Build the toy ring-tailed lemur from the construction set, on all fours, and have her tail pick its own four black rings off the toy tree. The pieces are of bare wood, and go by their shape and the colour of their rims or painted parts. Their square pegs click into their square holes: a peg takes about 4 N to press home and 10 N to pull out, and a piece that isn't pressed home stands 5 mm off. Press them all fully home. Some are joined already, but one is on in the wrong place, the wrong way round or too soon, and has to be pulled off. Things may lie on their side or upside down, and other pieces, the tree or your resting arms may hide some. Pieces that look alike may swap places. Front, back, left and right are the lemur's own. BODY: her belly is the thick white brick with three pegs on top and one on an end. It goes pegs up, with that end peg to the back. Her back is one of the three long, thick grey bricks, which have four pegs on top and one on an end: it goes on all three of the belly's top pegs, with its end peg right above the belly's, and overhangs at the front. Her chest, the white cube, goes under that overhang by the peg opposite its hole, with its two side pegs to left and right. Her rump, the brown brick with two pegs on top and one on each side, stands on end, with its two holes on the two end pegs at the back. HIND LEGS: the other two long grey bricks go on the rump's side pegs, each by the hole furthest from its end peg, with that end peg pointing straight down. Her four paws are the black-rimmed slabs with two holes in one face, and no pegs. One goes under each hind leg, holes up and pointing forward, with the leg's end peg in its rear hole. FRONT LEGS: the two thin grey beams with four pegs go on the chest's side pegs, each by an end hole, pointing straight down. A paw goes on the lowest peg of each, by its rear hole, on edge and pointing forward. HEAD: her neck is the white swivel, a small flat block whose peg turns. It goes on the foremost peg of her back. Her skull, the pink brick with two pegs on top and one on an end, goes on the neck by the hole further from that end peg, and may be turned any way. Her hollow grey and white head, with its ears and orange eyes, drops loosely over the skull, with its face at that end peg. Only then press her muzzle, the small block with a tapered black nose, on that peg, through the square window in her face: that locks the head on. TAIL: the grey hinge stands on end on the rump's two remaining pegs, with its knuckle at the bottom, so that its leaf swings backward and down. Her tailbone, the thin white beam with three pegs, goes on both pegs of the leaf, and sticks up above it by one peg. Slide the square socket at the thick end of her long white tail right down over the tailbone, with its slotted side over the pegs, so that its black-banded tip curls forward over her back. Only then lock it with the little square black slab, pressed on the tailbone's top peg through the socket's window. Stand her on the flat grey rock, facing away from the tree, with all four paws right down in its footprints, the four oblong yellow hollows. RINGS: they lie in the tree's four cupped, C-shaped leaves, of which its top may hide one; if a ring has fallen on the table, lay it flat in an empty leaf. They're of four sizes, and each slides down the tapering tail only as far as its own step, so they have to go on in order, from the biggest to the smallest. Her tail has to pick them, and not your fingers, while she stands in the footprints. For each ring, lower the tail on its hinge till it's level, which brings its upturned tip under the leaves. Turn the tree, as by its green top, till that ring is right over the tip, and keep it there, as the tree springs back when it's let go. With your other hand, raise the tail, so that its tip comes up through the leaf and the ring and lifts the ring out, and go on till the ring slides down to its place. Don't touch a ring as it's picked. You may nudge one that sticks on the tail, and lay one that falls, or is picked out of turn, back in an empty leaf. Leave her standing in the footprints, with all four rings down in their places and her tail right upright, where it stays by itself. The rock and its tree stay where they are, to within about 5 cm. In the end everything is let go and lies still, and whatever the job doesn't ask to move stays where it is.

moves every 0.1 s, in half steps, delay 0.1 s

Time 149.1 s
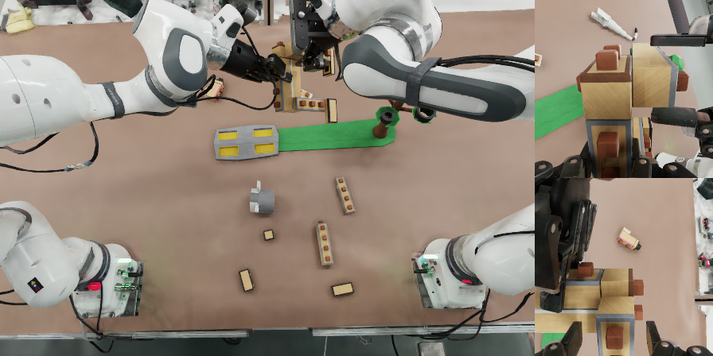C570 R519659387464587534492460591059e628593280 L513669373577563507562428471031e389595282

R499502504 L504496501
R499502504 L504496501
R499500503 L503496501
R501498502 L503496503
R507482495 L503496503
R514468491 L503496503
R523446475 L503496503
R532428460497500499500 L503496501
R537438427493500498526 L503496501
R536452400489498500526
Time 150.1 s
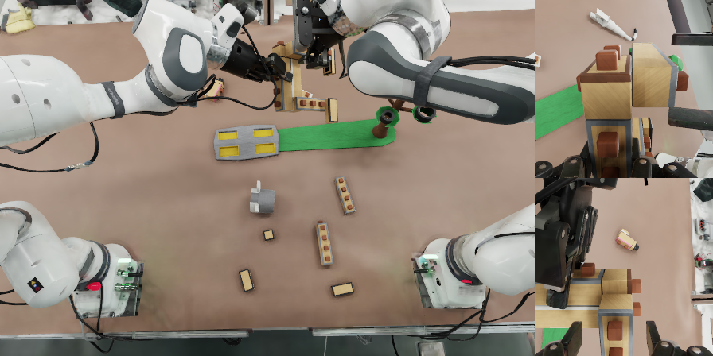C570 R521654385464586535492459591060e630593277 L513669373577563507562427471031e389595282

R528492362485496501525
R525528335482494502512
R528554315481492501500
R533564305481494501500
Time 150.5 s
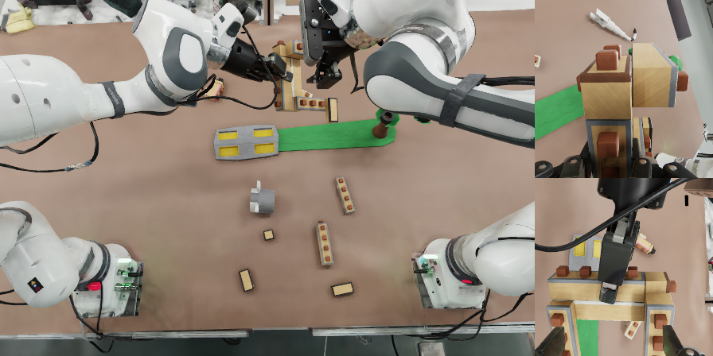C570 R523652368463588530488464593086e636592268 L513668373577563507562427471031e389595282

R533568305481494501500
R532570307481496501500
R518576317480496499500
R505584326482498498500
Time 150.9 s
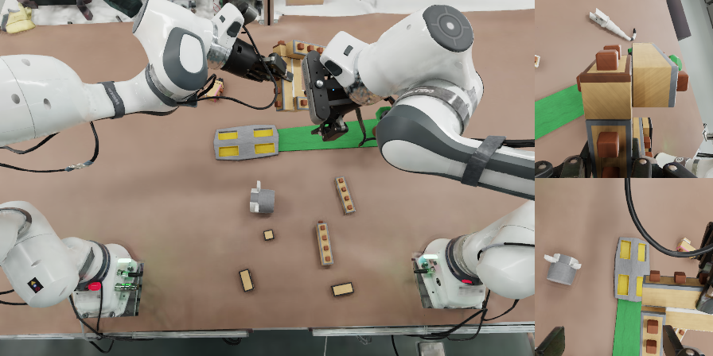C570 R524663341462591520482472594086e645594257 L513668373577563507562427470031e389595282

R487592335482498498500
R474598341483498500500
R467600346485498499500
R466602348484498497500
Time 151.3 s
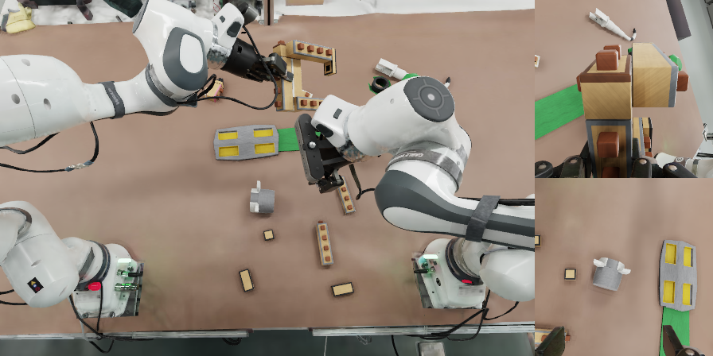C570 R522678316464593511478480595086e649595253 L513668373577563507562427470031e389595282

R457606354483498495500
R449612359483498495500
R432620372483498494500
R418628381481498494500
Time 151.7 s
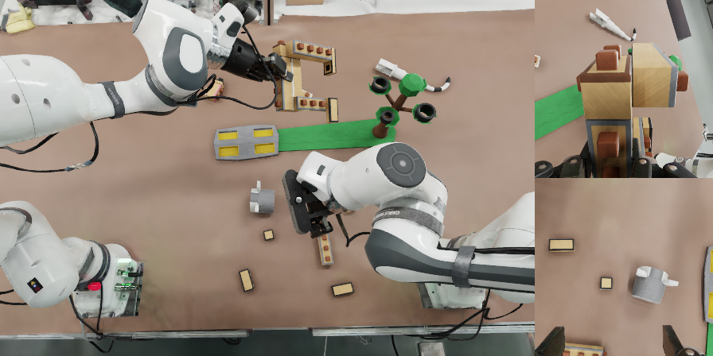C570 R517693294466594506474484595086e646595254 L513668373577563507562427470031e389595282

R406634387480498492500
R397638393482498492500
R391638395483498489500
R388638398481500490500
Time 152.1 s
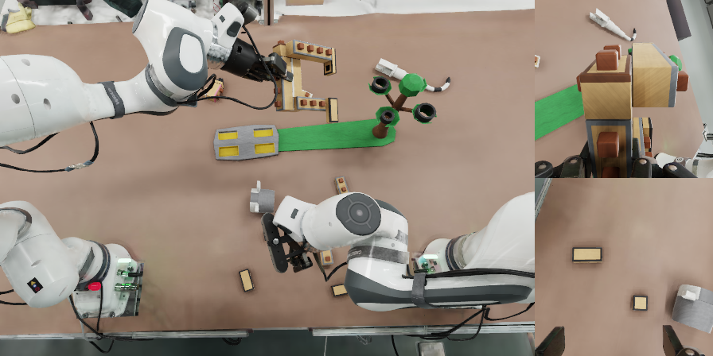C570 R508713277470595502470489595086e629594264 L513668373577563507562427470031e389595282

R392634407479500490500
R397630416480502492500
R415608435483502494500
R432588453490504495500
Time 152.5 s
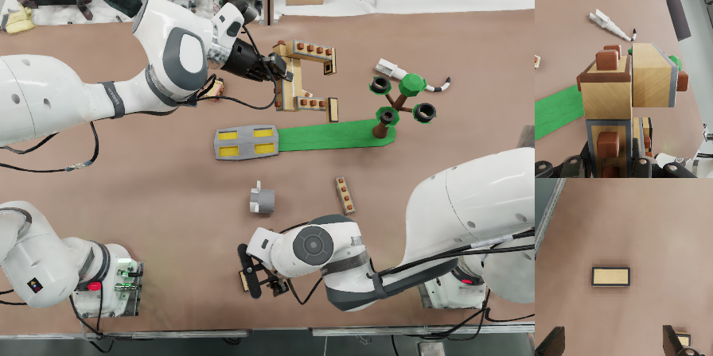C570 R496733263474596495467496594086e605600280 L513668373577563507562427470031e389595282

R452554473495504498500
R464524488497506499500
R474500499500506500500
R478490504501506502500
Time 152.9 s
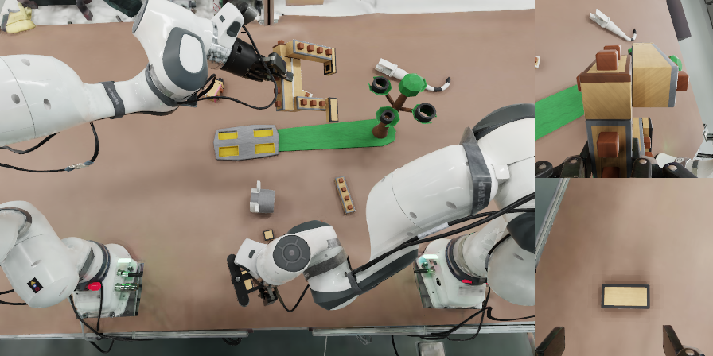C570 R491744258476597491466501594086e593607286 L513668373577563507562427470031e389595282

R483490506501506502500
R487492505502506499500
R488494507502506499500
R488494507502506499500
R488494507502506499500
R489494506502506499500
R481518505502508499500
